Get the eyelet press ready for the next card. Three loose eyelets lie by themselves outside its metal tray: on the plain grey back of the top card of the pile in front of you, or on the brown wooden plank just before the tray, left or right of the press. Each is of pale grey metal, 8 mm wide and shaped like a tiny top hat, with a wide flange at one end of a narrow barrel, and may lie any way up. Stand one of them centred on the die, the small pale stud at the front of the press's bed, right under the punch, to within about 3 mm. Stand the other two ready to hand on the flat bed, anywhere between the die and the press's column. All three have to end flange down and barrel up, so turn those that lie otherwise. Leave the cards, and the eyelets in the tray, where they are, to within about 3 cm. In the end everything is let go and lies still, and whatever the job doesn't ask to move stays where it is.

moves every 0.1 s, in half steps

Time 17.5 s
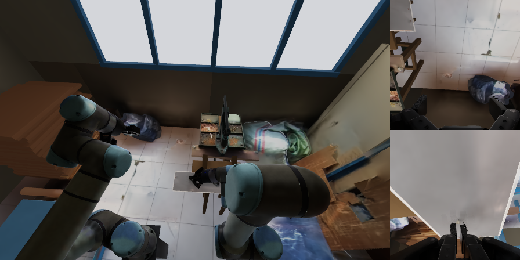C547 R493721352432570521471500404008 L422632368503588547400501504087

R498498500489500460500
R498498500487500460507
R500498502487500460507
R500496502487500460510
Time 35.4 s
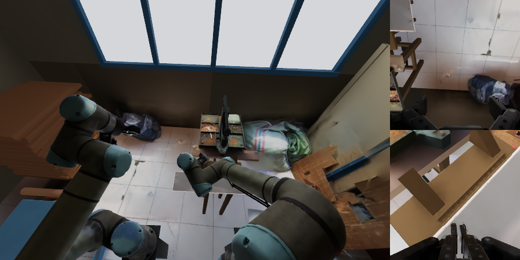C547 R516715359532590529568500426006 L422632368503588547400501504087

R529492506514458488494
R529492508514458488494
R529492508514458490494
R529494510514458490494
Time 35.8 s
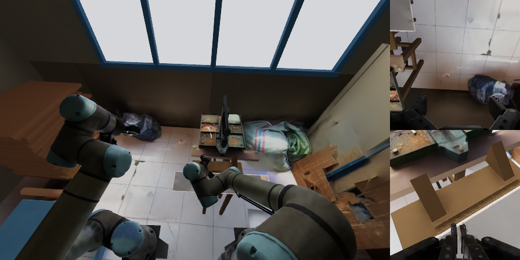C547 R521713361528585545585500447006 L422632368503588547400501504087

R531494510515458492494
R529494512515460492494
R531494512517460494494
R519498509511474495494
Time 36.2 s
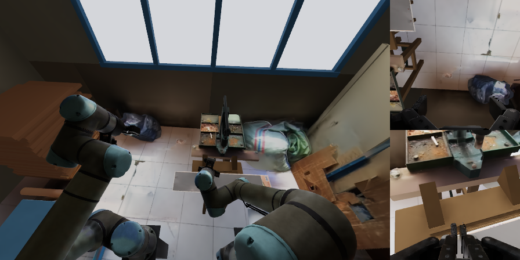C547 R526712363518578559595500470006 L422632368503588547400501504087

R519500509510474497494
R518498513510472497494
R521500511510474497494
R519500511510476497494
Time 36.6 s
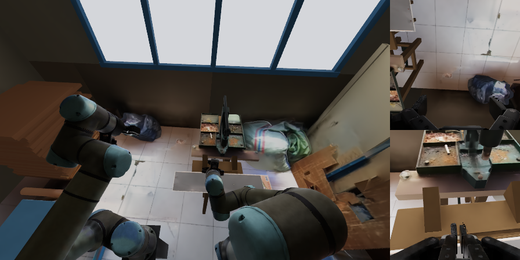C547 R529711365510574566599500485006 L422632368503588547400501504087

R520500513510474497494
R520498513510474497494
R520498515510474499494
R518500517510474501494
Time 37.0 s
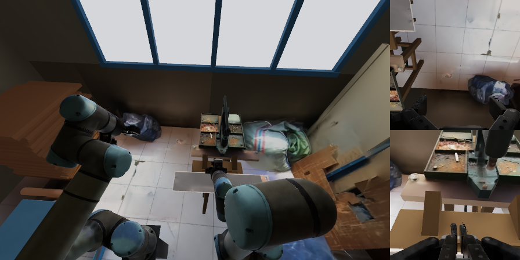C547 R532710368499569573600500502006 L422632368503588547400501504087

R522500517510472501494
R520500519510474501494
R520500519512474502494
R521500523512474502494
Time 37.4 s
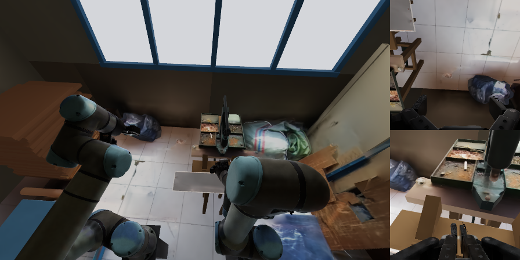C547 R536710372485563576598500519006 L422632368503588547400501504087

R512500514508482501494
R514500516506484501494
R514502518506482503494
R521500525508478503494
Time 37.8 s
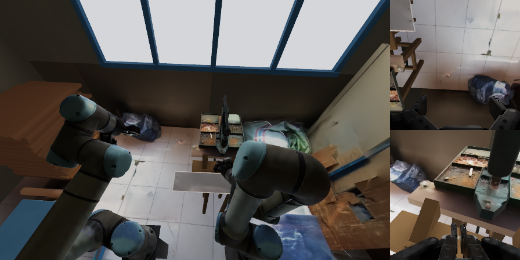C547 R539710375475559577595500531006 L422632368503588547400501504087

R515500520508480503494
R513500522508482503494
R513502526506482503494
R514502528506482503494
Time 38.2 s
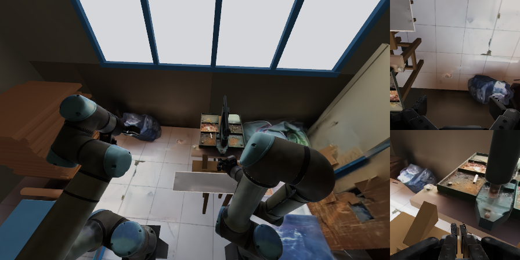C547 R541710379466556576591500540006 L422632368503588547400501504087

R516502529508482503494
R513500524508486503494
R513500526505486505494
R511500526504488503494
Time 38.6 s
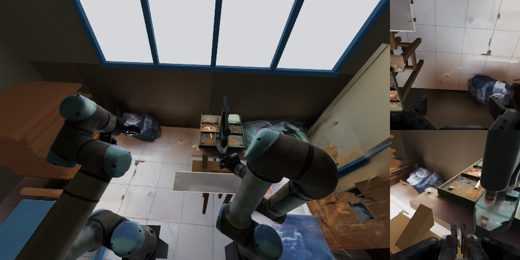C547 R544710384457552574586500550006 L422632368503588547400501504087

R514502530504486503494
R510502530504488503494
R512502530503488505494
R512502530505488505494
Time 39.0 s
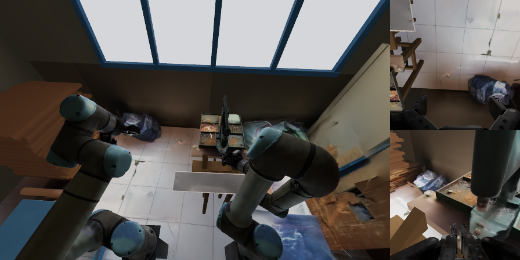C547 R546710390450549572582500557006 L422632368503588547400501504087

R511502522504490503494
R509502521504490503494
R509502523504490503494
R510500532504488503494
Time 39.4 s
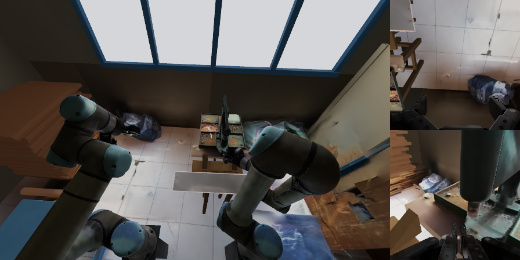C547 R548711394445546569578500562006 L422632368503588547400501504087

R510502532503488505494
R510502532503488505494
R510502530503488505494
R512502530504490503494
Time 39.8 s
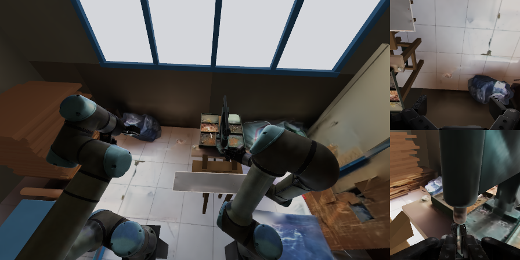C547 R550711400439544566573500568006 L422632368503588547400501504087

R509502521504492503494
R509502523504492503494
R509502525502490502494
R512502532503490505494
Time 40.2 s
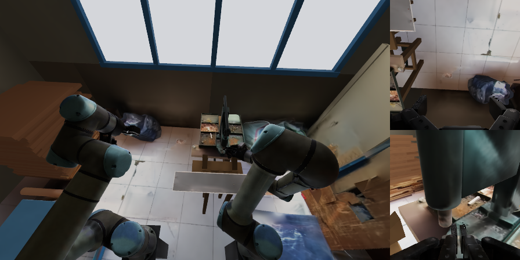C547 R552711405434541563569500572006 L422632368503588547400501504087

R508502529503488505494
R508504529503488505494
R510502530504488503494
R510502530503490505494
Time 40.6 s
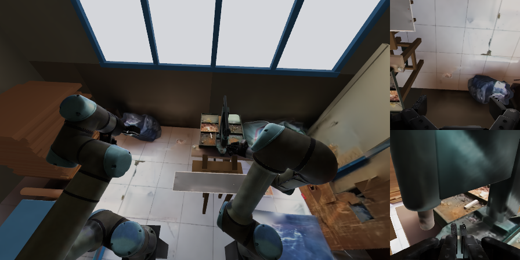C547 R553711410429538559564500577006 L422632368503588547400501504087

R507502523501492504494
R503506523502492502494
R499508524502492502494
R498510530502490502494
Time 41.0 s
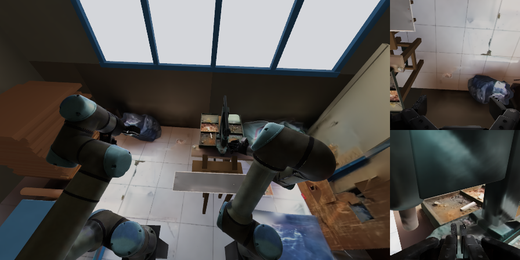C547 R554712415426536556560500580006 L422632368503588547400501504087

R498510532501490504494
R498512530501490504494
R493516521502494502494
R488518512
